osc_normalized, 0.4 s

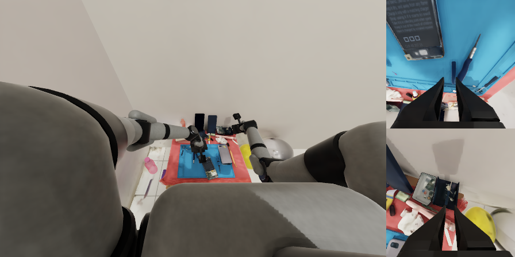R 657 -255 68, 62 15 -77, 25 -97 1, 17. L 477 28 33, 14 3 -99, -19 98 0, 24. Base. Camera 64 61 674, 71 0 -71, 0 -100 0

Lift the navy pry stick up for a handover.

[0.000, 0.000, 0.000, 0.000, 0.000, 0.000, 0.62, -0.005, -0.003, -0.059, -0.002, 0.004, -0.003, 0.45, 0.000, 0.000, 0.000]
